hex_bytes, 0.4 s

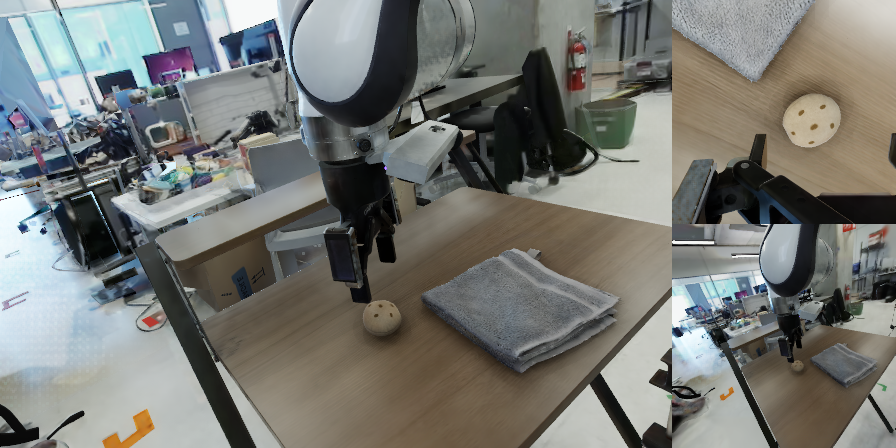R -6 282 447, 1 100 -1, -43 -1 -90, 88. Camera 358, -8 40 91, 98 20 0

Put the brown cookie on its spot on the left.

7F67FD92E800800800017
